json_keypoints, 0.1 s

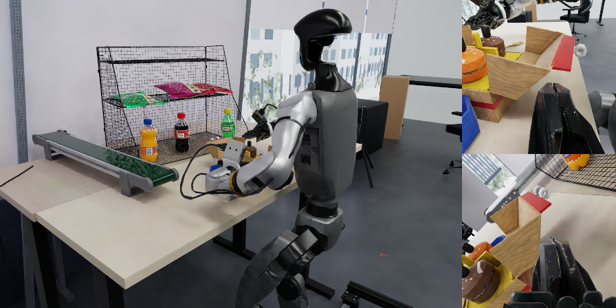R 347 -131 89, 43 89 -15, 66 -42 -63, 0. L 144 120 92, 10 -99 -2, -99 -10 -3, 0. Camera -401 902 443, 59 -75 -32, -78 -62 1
{"right": {"points": [295.7, -237.9, 106.7, 340.4, -126.7, 95.1, 353.5, -135.1, 82.5]}, "left": {"points": [132.2, 239.2, 95.2, 134.4, 118.8, 92.0, 154.2, 120.8, 92.7]}}

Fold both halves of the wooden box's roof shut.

{"right": {"points": [312.7, -216.2, 88.0, 355.4, -104.4, 74.6, 367.6, -112.6, 60.3]}, "left": {"points": [116.2, 223.5, 67.0, 118.7, 103.1, 67.1, 138.5, 105.2, 67.3]}}
